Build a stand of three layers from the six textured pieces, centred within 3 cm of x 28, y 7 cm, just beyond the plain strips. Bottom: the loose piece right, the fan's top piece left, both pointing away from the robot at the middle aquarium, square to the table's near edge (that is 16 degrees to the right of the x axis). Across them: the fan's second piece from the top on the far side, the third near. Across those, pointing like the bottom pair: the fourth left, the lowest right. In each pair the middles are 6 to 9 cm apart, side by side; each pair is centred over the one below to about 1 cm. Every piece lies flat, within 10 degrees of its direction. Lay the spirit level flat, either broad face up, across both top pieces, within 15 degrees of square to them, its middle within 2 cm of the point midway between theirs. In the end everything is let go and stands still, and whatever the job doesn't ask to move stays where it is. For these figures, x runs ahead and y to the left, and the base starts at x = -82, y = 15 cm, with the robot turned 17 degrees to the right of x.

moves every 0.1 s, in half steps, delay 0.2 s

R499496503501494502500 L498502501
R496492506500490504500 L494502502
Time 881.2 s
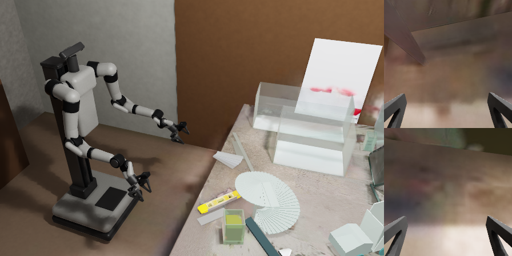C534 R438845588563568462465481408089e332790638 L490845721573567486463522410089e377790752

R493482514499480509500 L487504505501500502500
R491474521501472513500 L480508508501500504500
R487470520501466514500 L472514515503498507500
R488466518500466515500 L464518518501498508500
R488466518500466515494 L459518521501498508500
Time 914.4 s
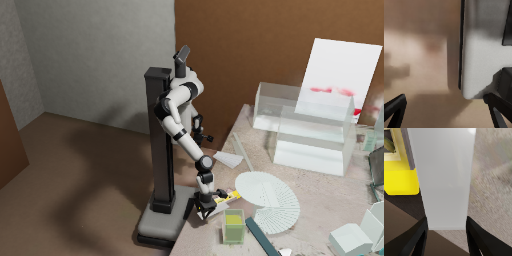C534 R510803518488599494550501413042e470695570 L510885745502600500479500402089e470766763

R519496533500460498490
R519496533500460498490
R519496533500460498490
R521498532500460498490
R522498534500460498490
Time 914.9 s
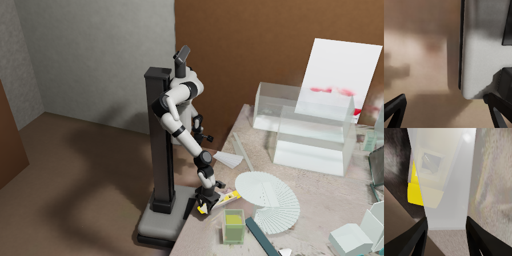C534 R514803527490599491575501434042e468692572 L510885745502600500479500402089e470766763

R522498534500460498490
R522498536500460498490
R522498536500460498490
R520498537502460498490
R520498537502460500490
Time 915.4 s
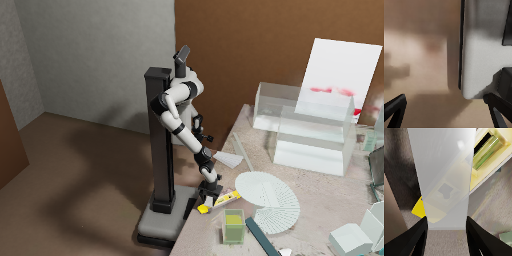C534 R518803535494599488593501464042e466690573 L510885745502600500479500402089e470766763

R520498535500460500490
R522500538502460498490
R524498536502460498490
R522498536502460498490
R526498537502460498490
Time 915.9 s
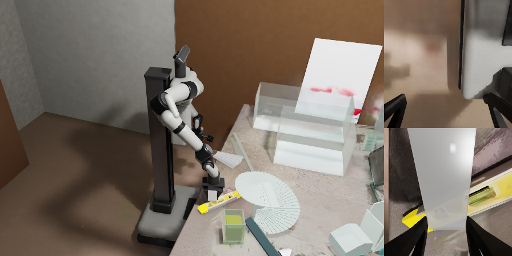C534 R523803544499599487600502501042e466689573 L510885745502600500479500402089e470766763

R526498537502460498490
R526498537502460498490
R527498541502458498490
R529498541502458498490
R527500541502460500490
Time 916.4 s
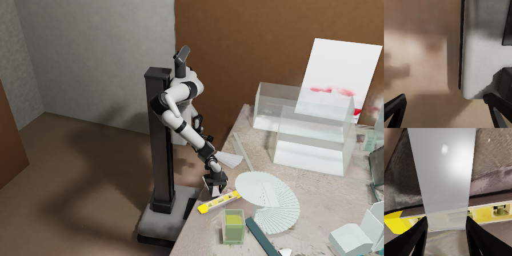C534 R528803552503599487594502535042e466690573 L510885745502600500479500402089e470766763

R527500539502460500490
R530500547504460499490
R531502549504462499490
R538502562504474499490
R541502569504484499490
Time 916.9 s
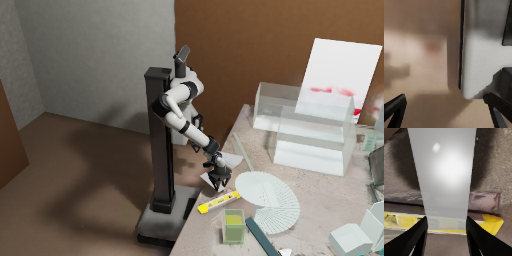C534 R534802561507599488577502564042e468692572 L510885745502600500479500402089e470766763

R544500572502490500490
R534498544502494498490
R534496546502494498490
R542496554502494498490
R551494569503492497490
